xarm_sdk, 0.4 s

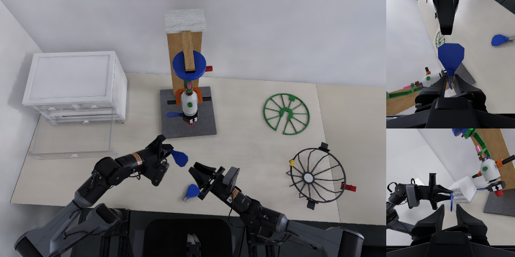R 166 -15 313, 58 82 2, 65 -45 -61, 25. L 223 80 310, 50 -60 -63, -51 38 -77, 18. Camera -6 -3 1088, 37 0 -93, 6 -100 2
right.set_servo_cartesian([165.7, -15.4, 313.1, -88.5, -52.3, -36.3])
right.set_gripper_position(217)
left.set_servo_cartesian([223.2, 80.1, 310.1, -129.3, -6.8, -134.8])
left.set_gripper_position(152)

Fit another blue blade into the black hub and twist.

right.set_servo_cartesian([181.6, 12.3, 304.4, -87.2, -50.8, -38.8])
right.set_gripper_position(208)
left.set_servo_cartesian([224.2, 81.2, 317.8, -127.8, -6.7, -134.5])
left.set_gripper_position(0)
